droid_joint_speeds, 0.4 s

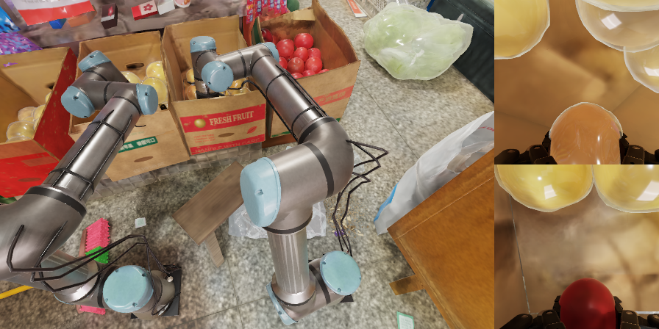R joints 110 -67 71 -81 -83 193, 506 64 49, -26 4 -97, 9 -99 -7, 53. L joints 79 -87 97 -91 -118 -235, 462 215 81, -22 -44 -87, 74 -66 15, 67. Camera -107 -39 795, 52 -2 -85, -7 -100 -2

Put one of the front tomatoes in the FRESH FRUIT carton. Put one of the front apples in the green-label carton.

[0.00, 0.01, 0.01, 0.00, 0.00, 0.00, 0.40, -0.01, 0.00, 0.02, -0.02, 0.00, -0.01, 0.69]
